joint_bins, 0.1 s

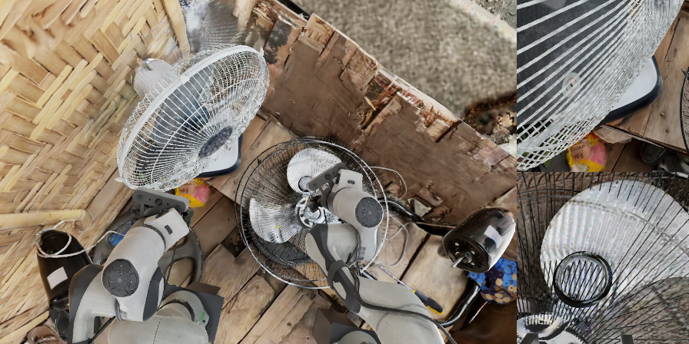R joints 21 1 5 -141 14 156 -31, 485 -55 182, 19 20 -96, 71 -70 -1, 52. L joints 4 -64 4 -161 3 125 8, 350 352 403, 46 2 -89, -4 -100 -5, 75. Camera 330 120 1469, 14 3 -99, 22 -98 0

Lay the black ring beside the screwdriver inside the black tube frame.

130 134 127 130 128 134 131 233 128 128 128 128 128 128 128 217
